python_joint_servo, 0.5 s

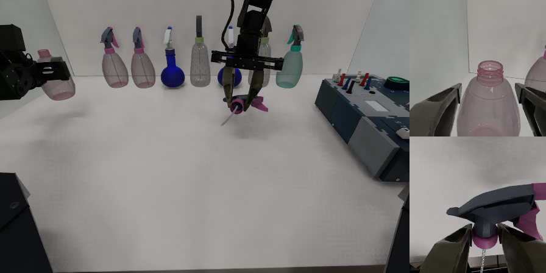R joints 29 26 12 18 66 36, 298 -77 91, -36 14 -92, -30 -95 -3, 28. L joints 20 41 43 5 -81 -3, 468 436 129, 98 21 -5, 22 -98 0, 61. Camera -116 -8 310, 80 1 -60, 1 -100 -1
right.servo_j([0.508, 0.456, 0.211, 0.308, 1.153, 0.623])
right.gripper.move(0.028)
left.servo_j([0.345, 0.717, 0.744, 0.082, -1.411, -0.052])
left.gripper.move(0.061)

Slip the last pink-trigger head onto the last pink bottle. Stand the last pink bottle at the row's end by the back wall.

right.servo_j([0.564, 0.334, 0.303, 0.224, 1.029, 0.616])
right.gripper.move(0.000)
left.servo_j([0.249, 0.705, 0.861, 0.188, -1.524, -0.049])
left.gripper.move(0.021)
